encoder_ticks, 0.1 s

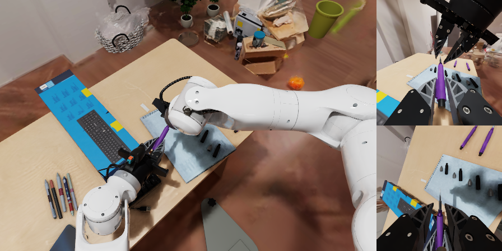R joints -35 -36 26 -109 141 -28 -76, 490 -204 151, 49 -7 -87, -81 -41 -43, 27. L joints 73 -82 -58 -86 -6 19 -36, 467 -147 131, 40 -87 -28, -91 -42 0, 16. Camera 155 2 763, 40 -34 -85, -64 -77 0
1648,1642,2345,808,3657,1729,1185,27,2884,1113,1386,1068,1981,2264,1639,16

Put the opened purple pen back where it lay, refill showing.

1646,1620,2328,785,3636,1694,1169,28,2884,1113,1386,1068,1981,2264,1639,0
